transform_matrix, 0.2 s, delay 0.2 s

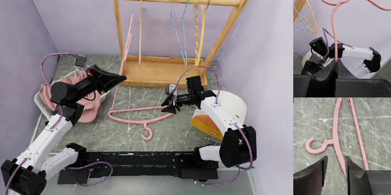R 234 -111 175, 4 90 -43, 100 -5 -1, 31. L 204 78 456, 36 -85 39, -82 -9 56, 2. Camera -186 10 966, 52 -4 -86, 0 -100 4
right matrix: 0.029 0.999 0.041 0.234 0.432 -0.050 0.900 -0.111 0.901 -0.008 -0.433 0.175; gripper: 0.031
left matrix: 0.445 -0.821 0.357 0.204 0.520 -0.087 -0.850 0.078 0.729 0.564 0.388 0.456; gripper: 0.002

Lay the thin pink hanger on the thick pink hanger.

right matrix: 0.204 0.965 0.166 0.233 0.229 -0.212 0.950 -0.124 0.952 -0.156 -0.264 0.236; gripper: 0.032
left matrix: 0.395 -0.889 0.232 0.168 0.317 -0.105 -0.942 0.077 0.862 0.446 0.240 0.417; gripper: 0.000
